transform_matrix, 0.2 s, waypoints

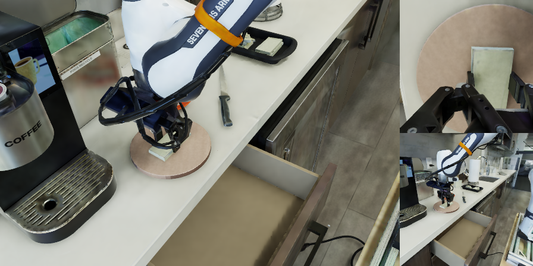R 540 194 224, 0 0 -100, 100 3 0, 46. Camera 108 590 790, 47 -56 -68, -79 -61 -5
matrix: -0.026 1.000 0.000 0.540 1.000 0.026 -0.005 0.194 -0.005 -0.001 -1.000 0.224; gripper: 0.046

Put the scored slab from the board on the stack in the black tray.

matrix: -0.032 0.999 -0.003 0.539 0.999 0.032 -0.006 0.193 -0.006 -0.003 -1.000 0.227; gripper: 0.007
